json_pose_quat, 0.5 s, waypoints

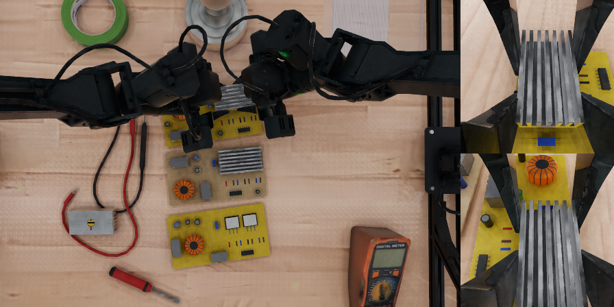R 122 -55 36, -12 68 -73, 99 16 -2, 44. L 116 -16 35, 11 -72 -68, -99 -16 1, 44. Camera -4 -11 704, 3 -4 -100, 1 -100 4
{"right": {"position": [0.122, -0.055, 0.036], "rotation": [0.287, -0.606, -0.704, -0.235], "gripper": 0.044}, "left": {"position": [0.116, -0.016, 0.035], "rotation": [0.262, 0.700, -0.593, 0.299], "gripper": 0.044}}

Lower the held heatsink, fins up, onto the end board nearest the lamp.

{"right": {"position": [0.122, -0.054, 0.029], "rotation": [0.286, -0.608, -0.702, -0.237], "gripper": 0.000}, "left": {"position": [0.116, -0.016, 0.026], "rotation": [0.260, 0.701, -0.592, 0.301], "gripper": 0.000}}
